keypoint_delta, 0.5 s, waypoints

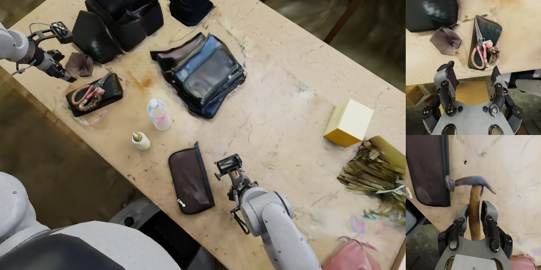R 114 814 54, -13 94 31, 92 0 40, 27. L -457 724 423, 19 97 18, 66 1 -75, 77. Camera 891, 0 96 27, 100 0 0

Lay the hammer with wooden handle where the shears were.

R490521593544500525512500489 L500500500503500496497500503
